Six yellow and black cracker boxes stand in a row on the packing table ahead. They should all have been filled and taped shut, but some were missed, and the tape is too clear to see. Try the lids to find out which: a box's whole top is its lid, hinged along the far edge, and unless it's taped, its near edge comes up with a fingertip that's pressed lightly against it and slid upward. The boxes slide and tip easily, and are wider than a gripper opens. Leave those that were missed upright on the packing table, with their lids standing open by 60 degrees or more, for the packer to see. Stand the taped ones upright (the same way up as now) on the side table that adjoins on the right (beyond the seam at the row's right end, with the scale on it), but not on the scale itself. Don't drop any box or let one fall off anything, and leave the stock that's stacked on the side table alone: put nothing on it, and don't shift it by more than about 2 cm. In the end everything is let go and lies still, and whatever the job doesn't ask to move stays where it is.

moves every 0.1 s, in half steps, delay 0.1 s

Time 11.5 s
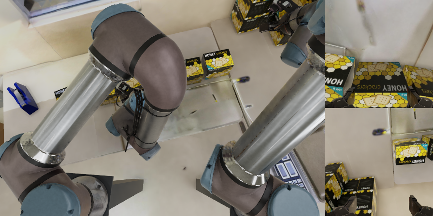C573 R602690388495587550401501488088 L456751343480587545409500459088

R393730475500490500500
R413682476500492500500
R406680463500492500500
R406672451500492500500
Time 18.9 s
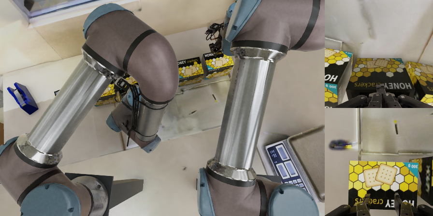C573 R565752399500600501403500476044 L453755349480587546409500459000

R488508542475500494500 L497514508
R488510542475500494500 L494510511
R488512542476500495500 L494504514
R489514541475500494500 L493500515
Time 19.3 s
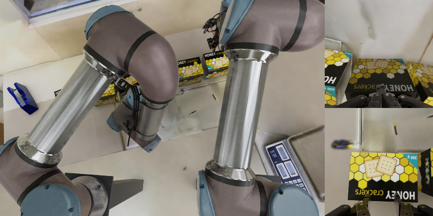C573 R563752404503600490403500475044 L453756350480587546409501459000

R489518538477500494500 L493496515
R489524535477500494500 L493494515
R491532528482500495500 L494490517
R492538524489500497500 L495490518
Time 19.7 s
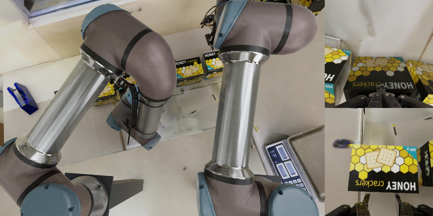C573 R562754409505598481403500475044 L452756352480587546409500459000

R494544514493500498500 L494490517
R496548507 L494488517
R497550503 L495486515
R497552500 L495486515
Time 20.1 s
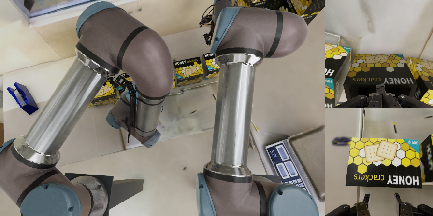C573 R562758411506597477403500475044 L451755353480587546409500459000

R499552499 L497484514
R499552499 L497484514
R500550494 L498482513
R500548489 L497482511
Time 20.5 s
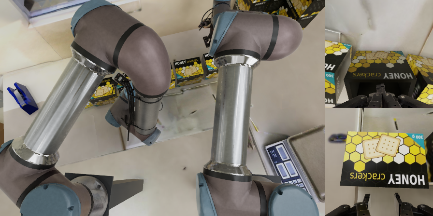C573 R562764411506597477403500476044 L450753355480587546409500459000

R502538479 L497482511
R505530470 L496482510
R508522459 L496482510
R508514453 L496482510
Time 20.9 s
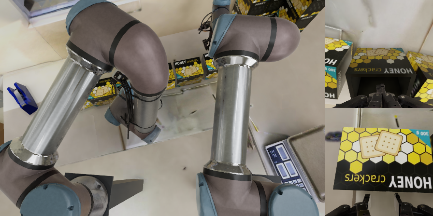C573 R562769409506597477403500475044 L450751357480587546409500459000

R511506454 L496482510
R512500455 L495482513
R511500454 L495482513
R511498456 L495484513
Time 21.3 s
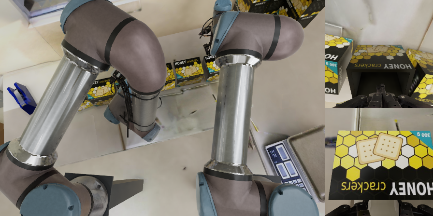C573 R563770403506597477403500475044 L449749358480587546409500459000

R509498455 L495484513
R511498454 L495484513
R511498454 L495484513
R512500455 L495484513
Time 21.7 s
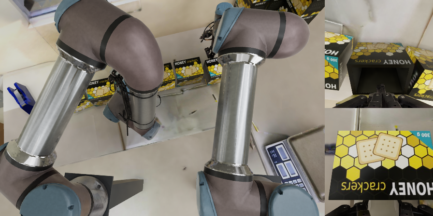C573 R564770398506597477403500475044 L448747359480587546409500459000

R512500455 L495486513
R511500454 L495486515
R511500454 L495486515
R509498455 L495486515
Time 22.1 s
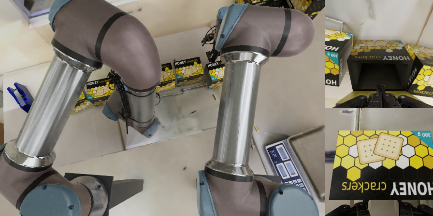C573 R566770393506597477403500475044 L448746360480587545409500459000

R509498455 L495486515
R511498454 L494486517
R511498454 L494486517
R512498455 L494486517
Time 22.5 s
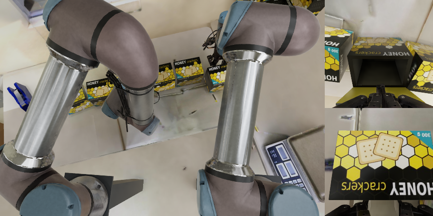C573 R567770386506597477403500475044 L447744362480587545409500459000

R511500456 L494488517
R511500456 L495488518
R511500454 L495488518
R511500454 L495490518
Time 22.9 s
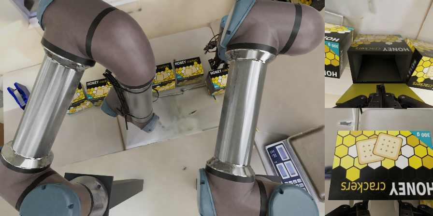C573 R568770381506597477403500475044 L446742364480587545409500459000

R511498454 L494490520
R512498455 L495490518
R509496461 L494490520
R508492468 L494490520
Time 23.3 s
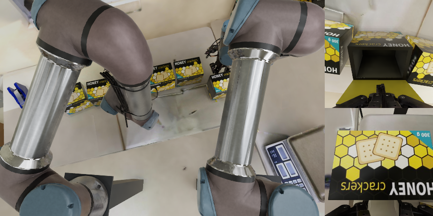C573 R569770376506597477403500475044 L445741366480587545409500459000

R503484486 L494492520
R500478503 L494492520
R497470514507500502500 L494494520
R495464518514500503500 L494494520
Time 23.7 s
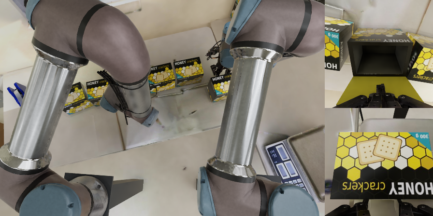C573 R570769373506597477403500475044 L444740368480587545409500459000

R494458517525500506500 L494494520
R495456515535500508500 L494494520
R497464511532500508500 L495494515
R498466510535500508460 L495494515
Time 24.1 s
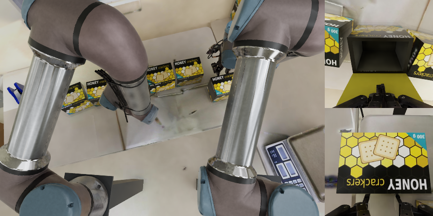C573 R570764375504599485403500476044 L443740370480587545409500459000

R498466507537500509460 L495494513
R498468507535500508460 L495494513
R498464507541500511490 L498486507
R498460507548500512470 L500478503
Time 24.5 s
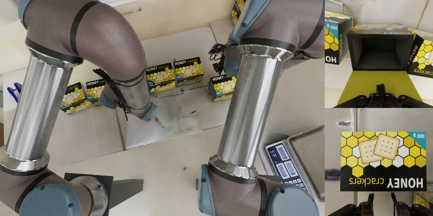C573 R569760376500600500403500476022 L443739371480587545409500459000

R498456507553500512486 L506472494
R500452506558500514500 L507466487
R498448504559500515500 L510464479
R498446504561500514500 L512462478
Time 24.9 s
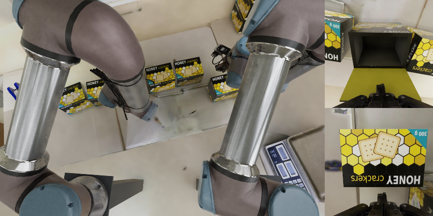C573 R569756376495598521403500476001 L443736371480587546409500459000

R497462500545500512500 L510472482
R497474500530500508500 L507480487
R499486499517500503500 L504488493
R499494499507500502500 L503494497
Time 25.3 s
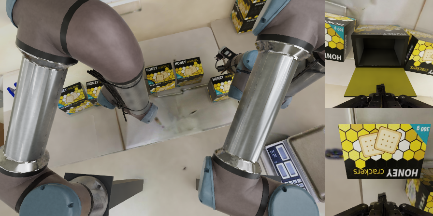C573 R569750377490591540403500476000 L444733369480587546409500459000

L501496499
hold
hold
hold
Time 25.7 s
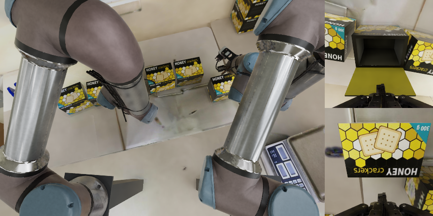C573 R569749377490590543403500476000 L444732369480587546409500459000

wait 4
L496506496
L482520484499504501500
L462540467499506501500
L437562444497510500500
L417578422497514500500
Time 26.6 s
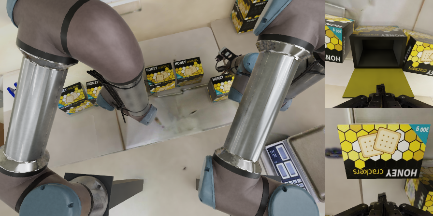C573 R569750377490590542403500476000 L443734367480587546409500460000

L400586399499518499500
L389584382499520499500
L387578368500522500500
L388564361500522500500
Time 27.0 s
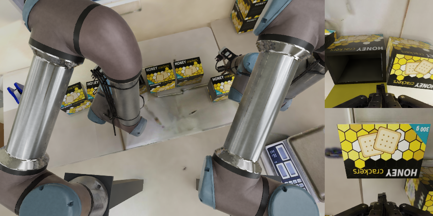C573 R569750377490590542403500476000 L431743357484587546406500466000

L397550361501522501500
L409534371501520501500
L427522390501518501500
L447512415501514501500
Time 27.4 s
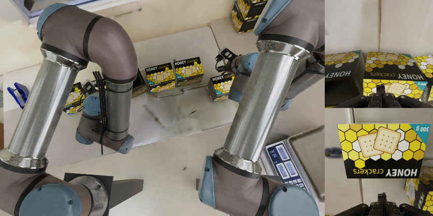C573 R569750377490590542403500476000 L419750341488587548403500474000

L466506444500508500500
L481504466
L489502480
L495502489
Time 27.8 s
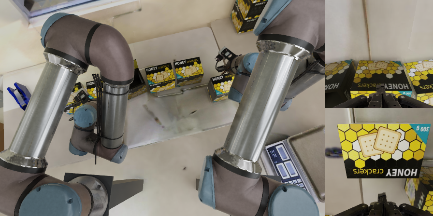C573 R569750377490590542403500476000 L414751333489586549402500479000

L496502493
L499502496
hold
hold
